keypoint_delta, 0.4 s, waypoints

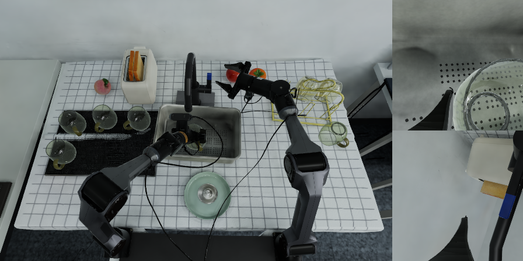R 85 697 555, -78 28 56, -48 31 -82, 65. L -31 854 389, 32 80 52, 95 -27 -17, 88. Camera 937, -2 91 42, 100 2 0

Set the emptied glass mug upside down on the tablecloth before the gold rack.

R514476445515518523502549459 L506477506492487498584500458
